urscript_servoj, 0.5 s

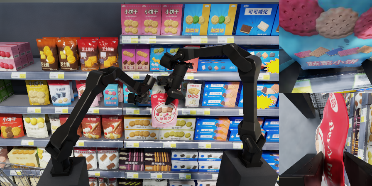R joints 42 102 89 -64 -15 -45, 251 -72 142, -2 33 -94, 100 -2 -2, 21. L joints -43 135 95 -6 -25 -22, 480 11 29, 75 -13 -65, -18 -98 -2, 78. Camera -554 105 538, 92 -5 -39, -6 -100 0
servoj([0.7396, 1.7874, 1.5472, -1.1093, -0.2631, -0.7806]) # right
rq_move(192) # right
servoj([-0.7517, 2.3508, 1.6588, -0.1068, -0.4285, -0.3843]) # left
rq_move(25) # left

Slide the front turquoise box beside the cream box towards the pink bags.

rq_move(218) # right
servoj([-0.5838, 2.1998, 1.3721, 0.0541, -0.3683, -0.3231]) # left
rq_move(33) # left
